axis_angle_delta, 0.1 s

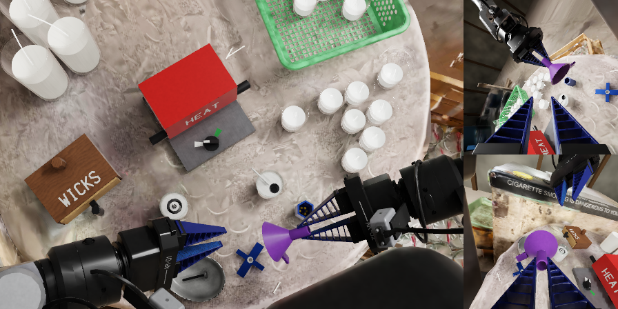R 184 -93 206, 8 96 -27, 95 1 31, 16. L 224 34 263, -17 -90 -41, -48 44 -76, 28. Camera 184 30 1044, 18 -8 -98, -41 -91 0

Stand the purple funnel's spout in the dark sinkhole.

right position: 0.5 0.8 0.7; rotation: 0.21 -0.85 0.49 14.4; gripper: 0.0
left gripper: 2.7
